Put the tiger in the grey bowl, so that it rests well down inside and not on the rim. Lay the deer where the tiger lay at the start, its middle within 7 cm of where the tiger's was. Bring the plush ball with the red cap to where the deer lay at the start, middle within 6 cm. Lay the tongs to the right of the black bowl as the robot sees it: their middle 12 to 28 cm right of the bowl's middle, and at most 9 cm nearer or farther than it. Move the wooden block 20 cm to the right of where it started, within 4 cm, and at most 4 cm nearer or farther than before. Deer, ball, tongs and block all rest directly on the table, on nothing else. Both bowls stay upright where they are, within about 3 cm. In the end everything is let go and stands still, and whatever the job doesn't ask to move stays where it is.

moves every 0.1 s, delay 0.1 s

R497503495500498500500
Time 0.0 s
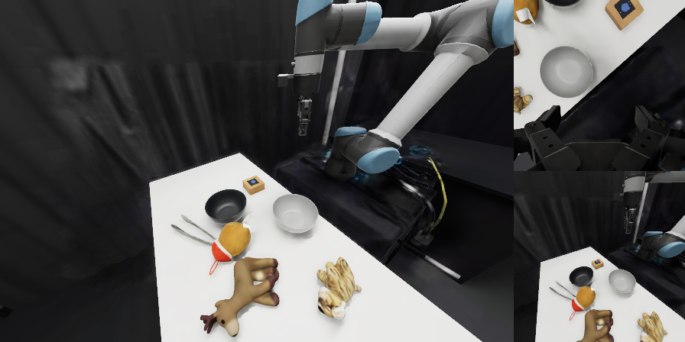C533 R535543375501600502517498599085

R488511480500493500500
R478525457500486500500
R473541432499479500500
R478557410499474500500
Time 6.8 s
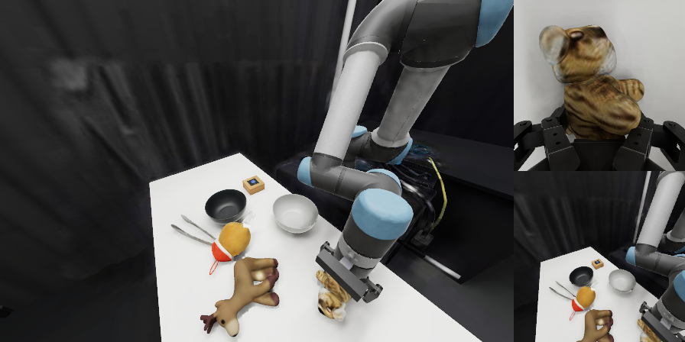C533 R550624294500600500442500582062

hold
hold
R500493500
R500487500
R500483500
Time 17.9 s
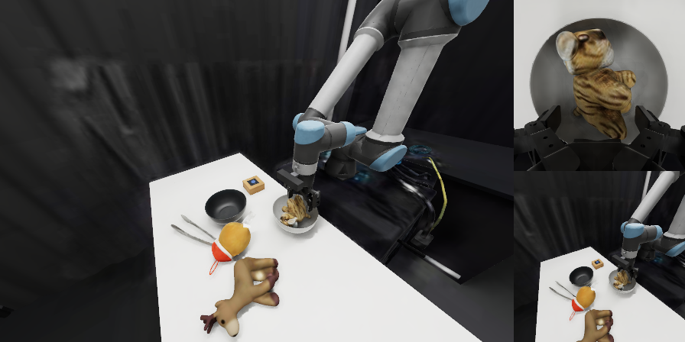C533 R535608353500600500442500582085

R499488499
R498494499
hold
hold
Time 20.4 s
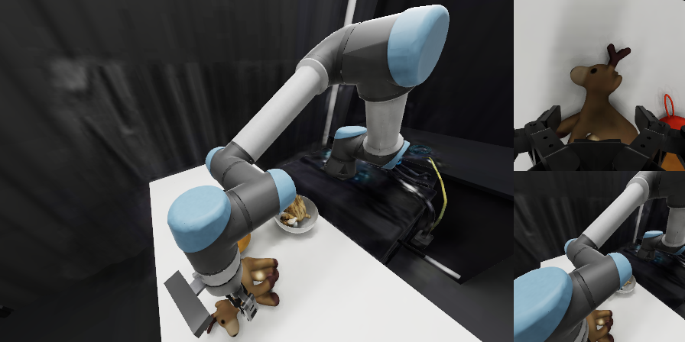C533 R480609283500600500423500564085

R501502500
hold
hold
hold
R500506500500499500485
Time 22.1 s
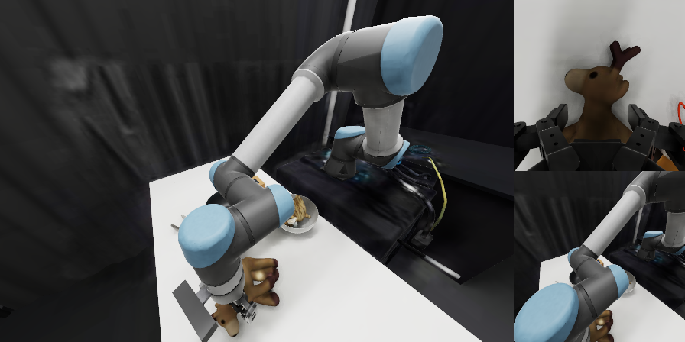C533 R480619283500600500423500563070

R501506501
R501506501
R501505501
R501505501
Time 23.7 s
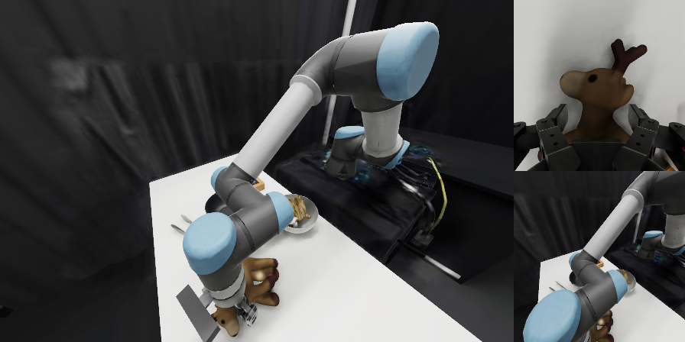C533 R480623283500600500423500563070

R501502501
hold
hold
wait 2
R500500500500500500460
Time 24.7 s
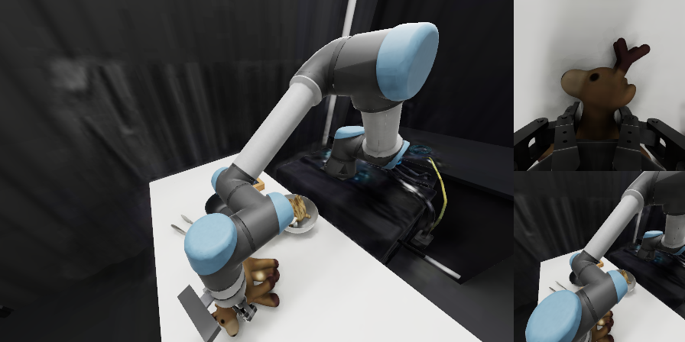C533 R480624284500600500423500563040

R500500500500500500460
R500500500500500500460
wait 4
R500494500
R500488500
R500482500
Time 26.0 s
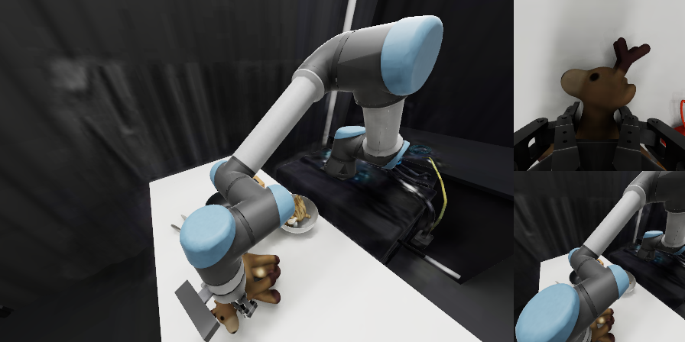C533 R481618284501600501423500563040

R497490498
R498494498
R498494498
R498494499
R498494499
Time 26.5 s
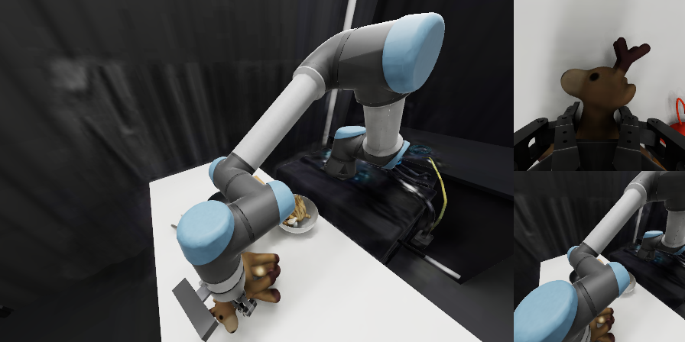C533 R481616284501600501423500563039

R498496499
R499498499
hold
hold
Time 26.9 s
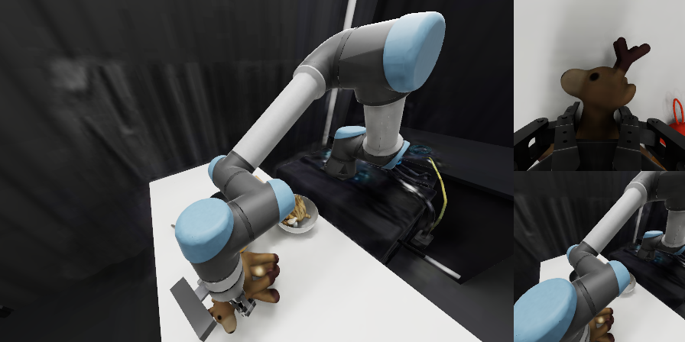C533 R480615283500600500423500563039

hold
R513500497
R548501491
R593503487
R627505491
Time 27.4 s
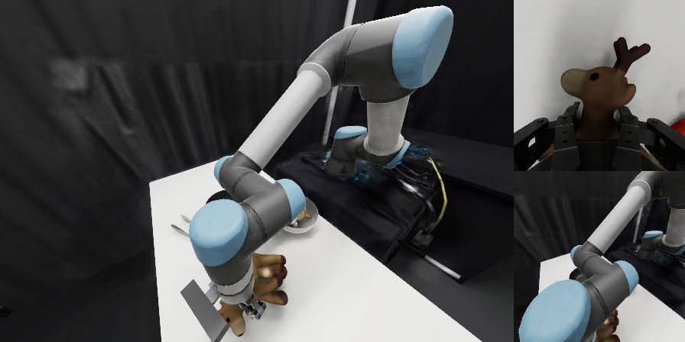C533 R490615282500600500423500563039

R635506501
R620506510
R583504511
R539502507
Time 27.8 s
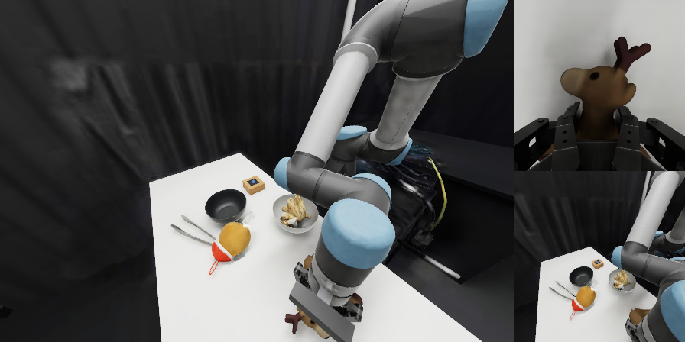C533 R534617282500600500423500563039

R511501503
hold
R501502501
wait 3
R500503501
R500505501
R500506500
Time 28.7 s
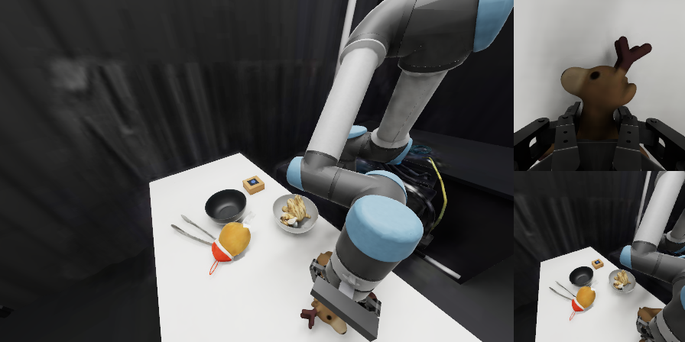C533 R540618283500600500423500563038

R500507500
R500506500
R500506500
R501505501
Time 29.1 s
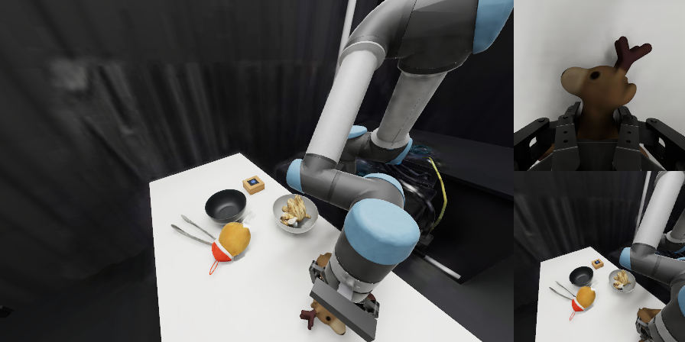C533 R540619283500600500423500563038

R501505501
R501505501
R500505500
R500505500
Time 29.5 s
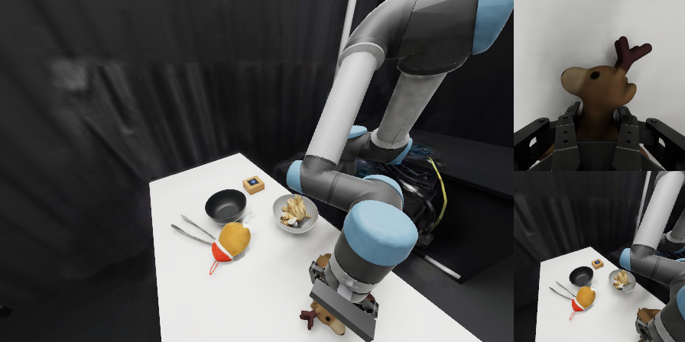C533 R540620283500600500423500563038

R500504500
R500504500
R500504500
R500505500
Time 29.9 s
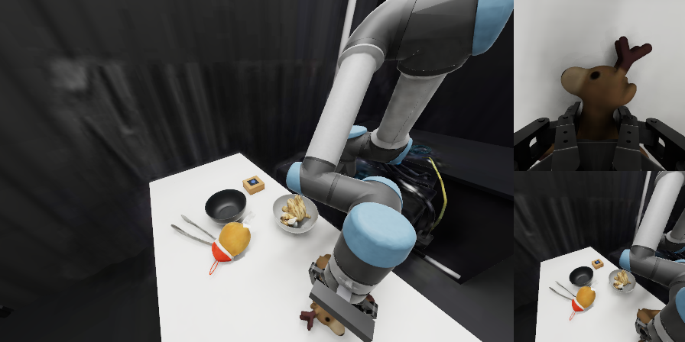C533 R540621283500600500423500563038

R501505501
R501505501
R501504501
R500503500
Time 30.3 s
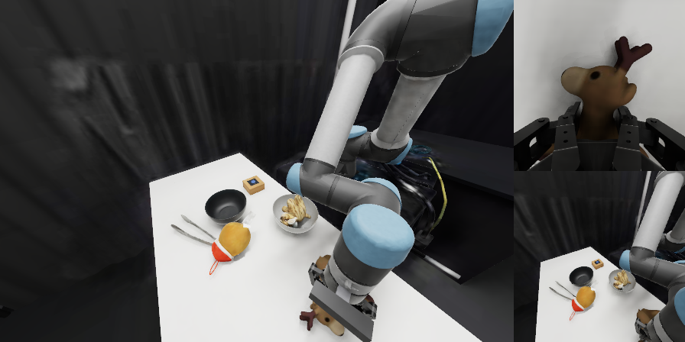C533 R540622283500600500423500563038

R500502500
R500502500
hold
hold
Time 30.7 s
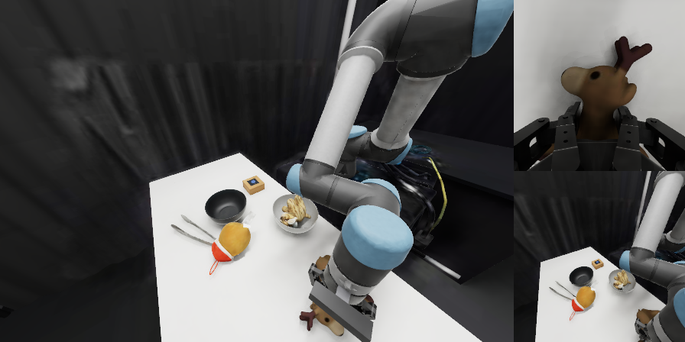C533 R540623284500600500423500563038

hold
hold
R500500500500500500540
R500500500500500500540
R500500500500500500540
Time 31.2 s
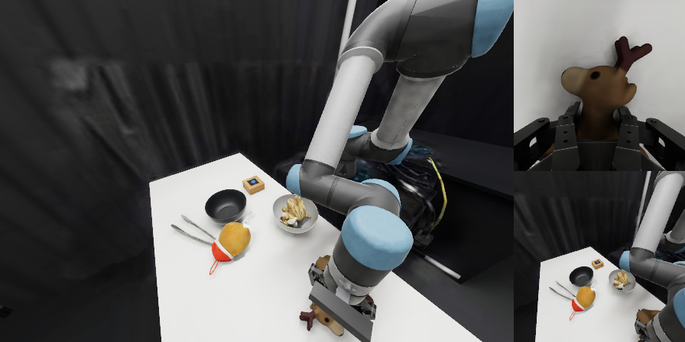C533 R540623284500600500423500563046

R500500500500500500539
R500500500500500500527
R500500500500500500515
hold
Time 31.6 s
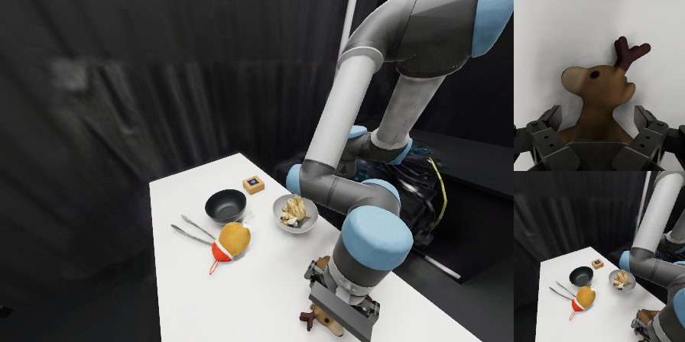C533 R540623284500600500423500563085

hold
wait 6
R500494500
R500488500
R500482500
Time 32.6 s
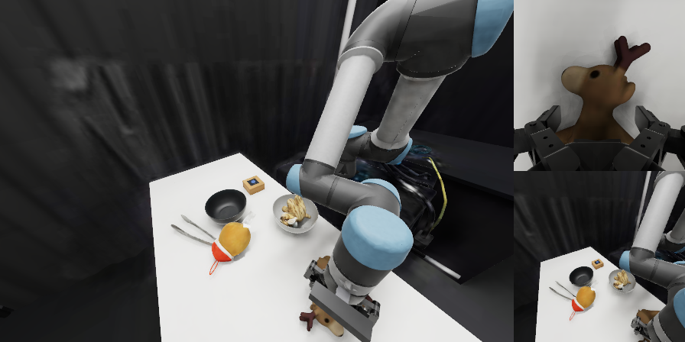C533 R540622284500600501423500563085

R499481499
R499481499
R499481499
R500482499
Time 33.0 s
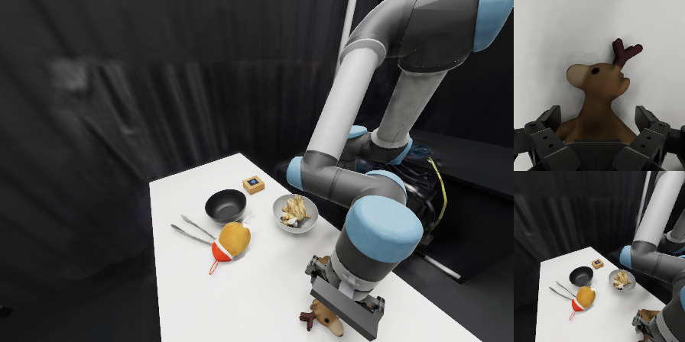C533 R540616284500600501423500563085

R499488499
R499493499
R499497499
R499497499
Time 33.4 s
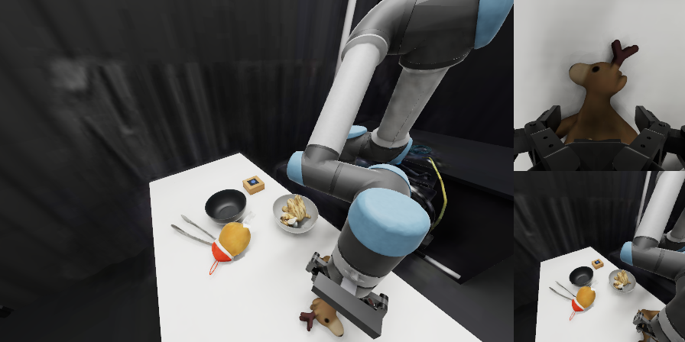C533 R540614284500600501423500563085

R499497499
R499497499
R500498499
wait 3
R476497504501502502500
R418491517504509506500
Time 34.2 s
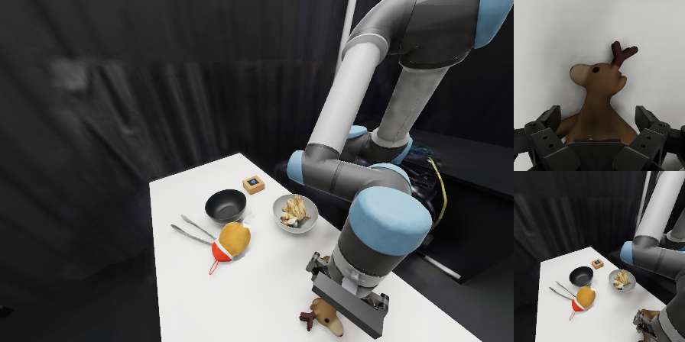C533 R540613284500600501423499564085

R349484541509516510500
R381488536507513507500
R373486556509514507500
R378485570510515507500
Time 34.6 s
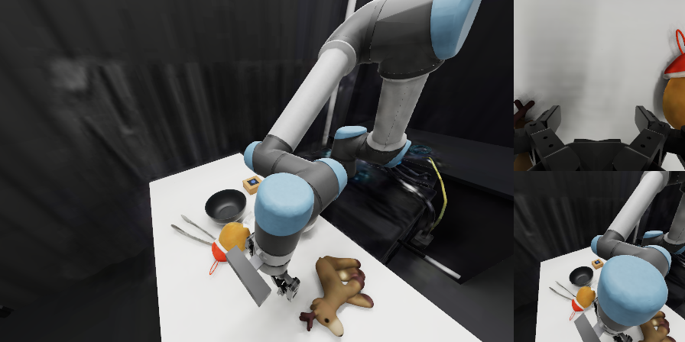C533 R497607295491599509434487574085

R393487562509513506500
R442494542506508503500
R482501515502502500500
R486501512
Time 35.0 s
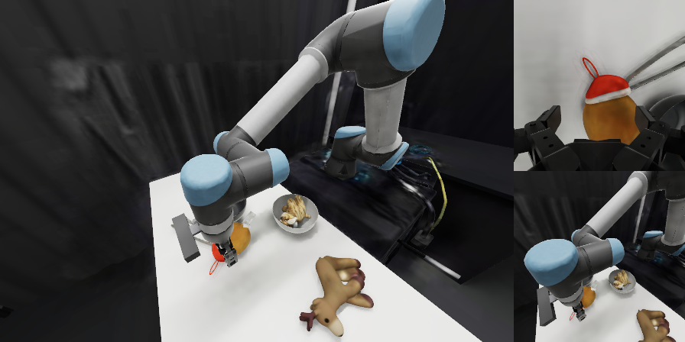C533 R465602314486597520447476581085

R501505501
R501504501
R501504501
R501504501
R501503501
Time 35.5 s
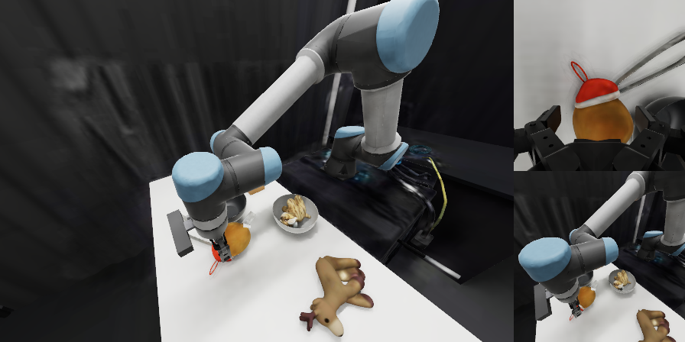C533 R465603314486597520446476581085

R501503501
R500502501
hold
hold
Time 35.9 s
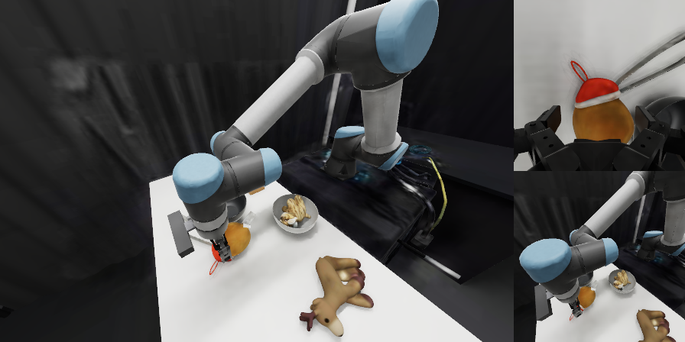C533 R465603314487597520446476581085

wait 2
R499506501
R498512503500501500500
R498516504
R498516504500502500500
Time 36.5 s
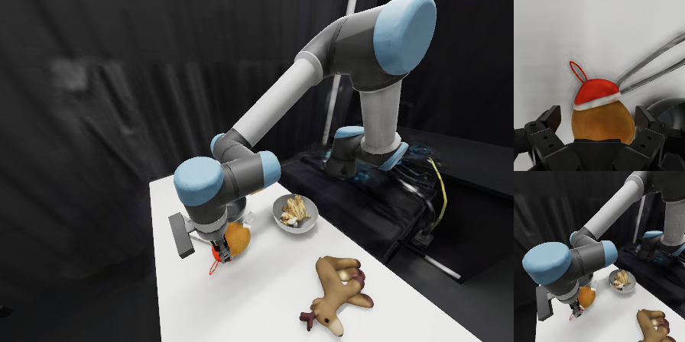C533 R465606315487597520446476581085

R498516503
R497517503500502500500
R497516503
R498514503500502500500
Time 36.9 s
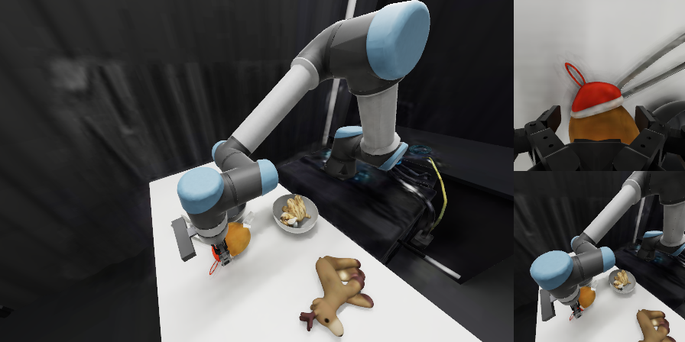C533 R464612316487597520448476582085

R499512503
R499511503
R499511503
R499510502
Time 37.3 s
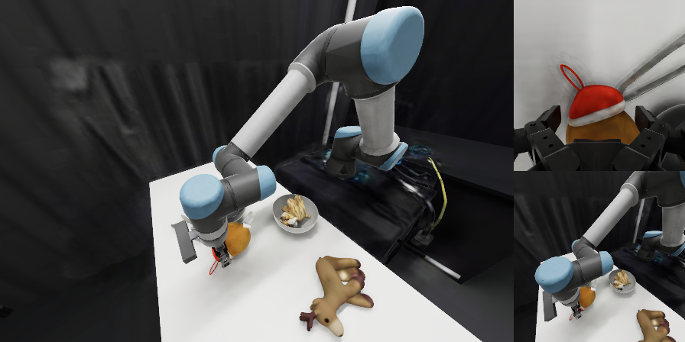C533 R463616317487597520449476582085

R499510502
R499508502
R499508502
R500507502
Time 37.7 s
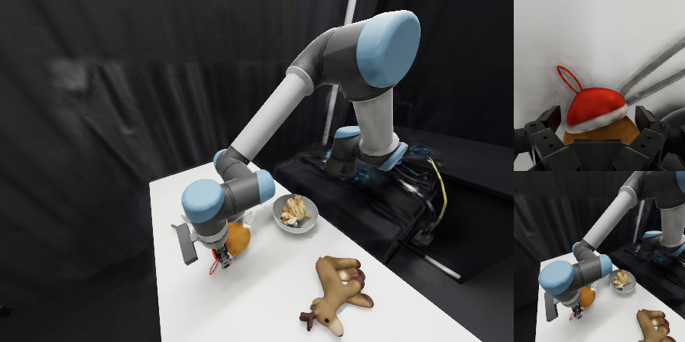C533 R463619318487597520449476583085

R500507502
R500505502
R499505501
R500505501
